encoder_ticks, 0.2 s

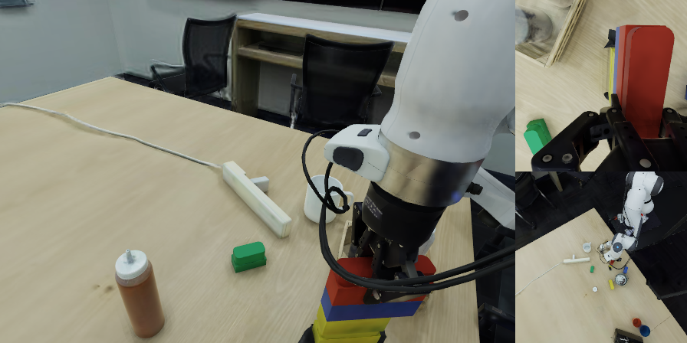R joints 18 8 23 -138 -5 147 -1, 376 322 149, 0 0 -100, -70 71 0, 32. Camera 356 611 485, 49 -67 -57, -78 -62 5
2248,2145,2304,474,1988,3720,2037,32

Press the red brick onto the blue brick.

2250,2162,2300,474,1973,3734,2048,0
